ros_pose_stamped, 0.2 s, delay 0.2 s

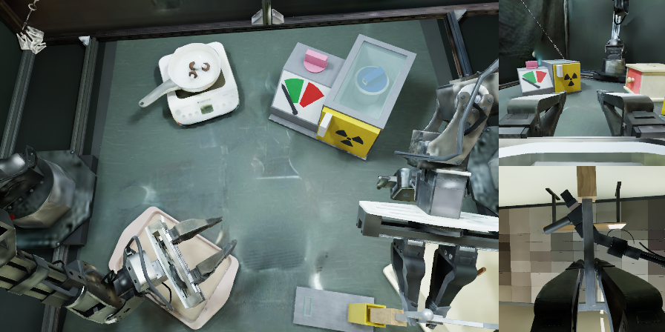R -232 -138 315, -86 16 -49, -18 -98 -2, 10. L -101 90 116, 49 -87 9, -87 -49 -2, 39. Camera -222 9 732, 36 5 -93, -3 -100 -7
right_pose: {position: {x: -0.2318, y: -0.1385, z: 0.3153}, orientation: {x: -0.861, y: 0.071, z: 0.501, w: 0.053}}
right_gripper: {position: 0.0098}
left_pose: {position: {x: -0.1010, y: 0.0895, z: 0.1156}, orientation: {x: 0.578, y: -0.344, z: 0.641, w: 0.369}}
left_gripper: {position: 0.0386}

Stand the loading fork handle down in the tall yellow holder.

right_pose: {position: {x: -0.2321, y: -0.1354, z: 0.3066}, orientation: {x: -0.863, y: 0.074, z: 0.497, w: 0.045}}
right_gripper: {position: 0.0000}
left_pose: {position: {x: -0.1011, y: 0.0893, z: 0.1156}, orientation: {x: 0.579, y: -0.344, z: 0.641, w: 0.368}}
left_gripper: {position: 0.0388}
